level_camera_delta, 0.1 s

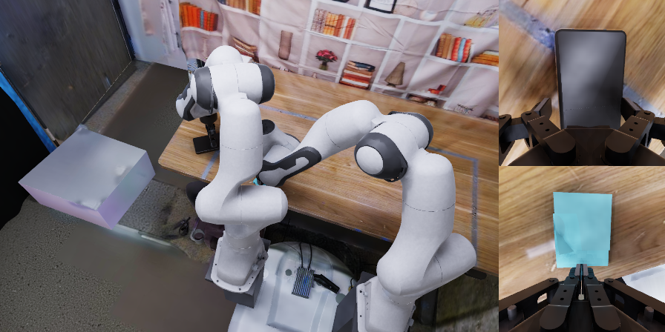R 45 1202 739, 0 100 0, 77 0 -64, 1. L -161 1224 967, 5 98 -19, 25 -19 -95, 85. Camera 1249, 0 83 56, 100 0 0

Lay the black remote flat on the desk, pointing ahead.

R500500500500500500540 L501501496
